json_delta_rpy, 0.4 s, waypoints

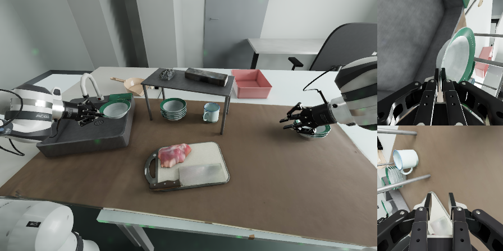R 492 -326 178, 41 58 -70, -42 -56 -71, 29. L 506 518 159, 65 -44 -61, 51 -34 79, 7. Camera -73 3 623, 75 11 -65, 12 -99 -2

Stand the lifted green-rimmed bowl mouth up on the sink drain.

{"right": {"position": {"x": 37.6, "y": -165.0, "z": -18.1}, "rotation": {"roll": -5.4, "pitch": 4.0, "yaw": -5.7}}, "left": {"position": {"x": 30.3, "y": 135.5, "z": -50.5}, "rotation": {"roll": 0.7, "pitch": 1.1, "yaw": 7.9}, "grip": 0.00}}
